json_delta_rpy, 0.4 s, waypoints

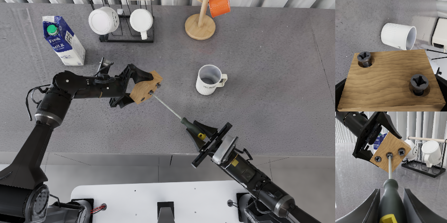R 225 -90 162, 70 71 -1, 71 -70 -1, 27. L 355 66 180, 23 -80 -56, 33 -47 82, 88. Camera 66 1 789, 33 -2 -94, -3 -100 1

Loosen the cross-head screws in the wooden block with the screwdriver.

{"right": {"position": {"x": -0.4, "y": 2.9, "z": 0.7}, "rotation": {"roll": -44.2, "pitch": -35.5, "yaw": 14.6}, "grip": 0.00}, "left": {"position": {"x": -9.6, "y": -11.2, "z": 1.0}, "rotation": {"roll": -0.8, "pitch": 0.8, "yaw": -2.6}, "grip": 0.47}}
